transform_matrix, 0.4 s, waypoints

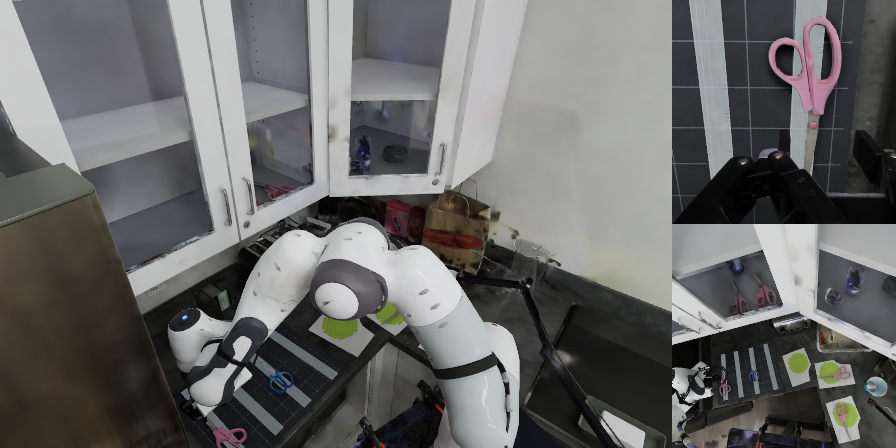R 459 410 106, 0 -1 -100, -28 96 -1, 52. Camera -211 460 1067, 71 -46 -54, -55 -84 0
matrix: -0.961 -0.277 -0.005 0.459 -0.277 0.961 -0.009 0.410 0.007 -0.007 -1.000 0.106; gripper: 0.052

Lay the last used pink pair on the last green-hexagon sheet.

matrix: -0.962 -0.273 -0.001 0.459 -0.273 0.962 0.000 0.412 0.001 0.001 -1.000 0.016
